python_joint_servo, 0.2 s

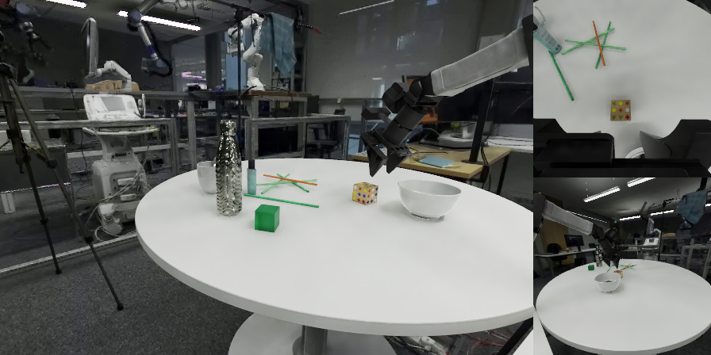R joints -12 119 99 -35 -7 -10, 493 -91 109, 58 0 -82, 0 -100 0, 74. Camera 6 623 300, 81 -52 -26, -54 -84 2
arm.servo_j([-0.208, 2.073, 1.722, -0.610, -0.118, -0.172])
arm.gripper.move(0.074)

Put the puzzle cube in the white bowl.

arm.servo_j([-0.197, 2.085, 1.707, -0.606, -0.122, -0.166])
